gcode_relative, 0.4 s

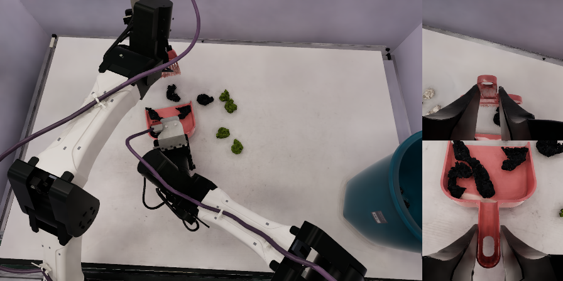R 368 105 67, 83 21 -52, 25 -97 1, 25. L 611 170 220, 87 27 -41, 29 -96 -2, 21. Camera 147 2 763, 34 1 -94, 4 -100 1

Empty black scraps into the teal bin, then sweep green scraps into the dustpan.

T1 G91 G1 X-0.2 Y-0.7 Z-2.0 A-0.2 B0.3 C-0.1 S0.0
T2 G91 G1 X0.4 Y-0.6 Z-0.2 A-0.1 B-0.1 C-0.1 S0.0
